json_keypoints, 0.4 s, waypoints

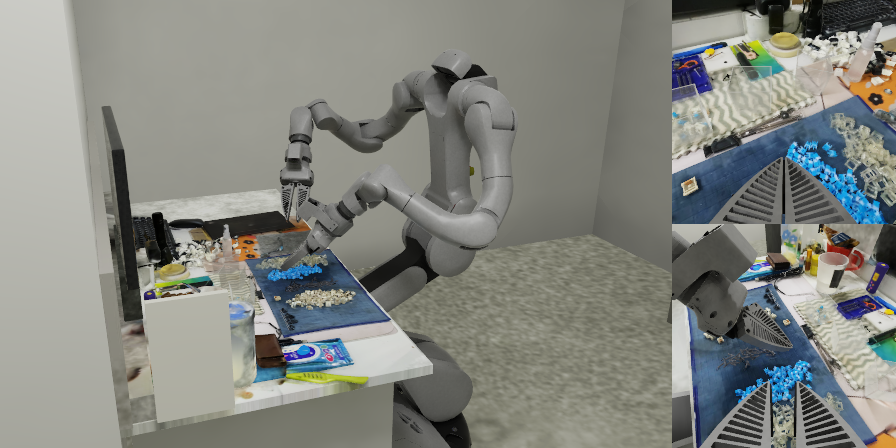R 437 -119 156, 30 64 -71, 90 -43 0, 23. L 498 2 57, 59 -37 -72, -50 -87 3, 0. Camera 969 1680 816, -33 -88 -34, -94 35 0
{"right": {"points": [401.1, -195.6, 241.0, 417.5, -109.9, 155.8, 456.6, -128.4, 155.7]}, "left": {"points": [427.1, 46.1, 142.9, 492.9, -6.6, 56.9, 502.9, 10.8, 56.3]}}

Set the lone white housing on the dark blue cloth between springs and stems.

{"right": {"points": [439.1, -155.8, 220.4, 445.2, -70.4, 133.7, 485.6, -83.8, 133.8]}, "left": {"points": [423.5, 106.1, 150.7, 463.7, 29.1, 67.3, 480.2, 40.5, 67.1]}}
